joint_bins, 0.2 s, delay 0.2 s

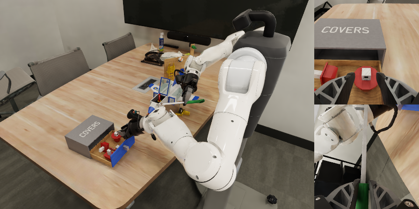R joints -30 -30 3 -121 114 37 10, 228 49 203, -21 90 -39, 46 -26 -85, 14. L joints 97 -30 -64 -119 -67 12 41, 451 275 97, 85 3 -52, 4 -100 2, 31. Camera -65 823 744, 42 -71 -56, -86 -51 0

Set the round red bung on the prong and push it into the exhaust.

128 128 128 128 128 128 128 0 128 128 128 128 128 128 128 96
